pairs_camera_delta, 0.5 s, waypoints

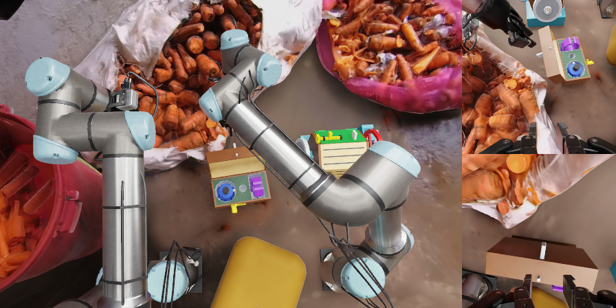R 19 -78 1071, 4 74 67, 96 -21 18, 41. L -244 -80 891, 34 22 92, 2 97 -24, 28. Camera 1256, 1 -24 -97

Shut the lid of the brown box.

R: position x=-14 y=+13 z=+60 rotation rx=-2.9 ry=+8.7 rz=+3.3 grip=-1 | L: position x=-1 y=+0 z=+0 grip=-1
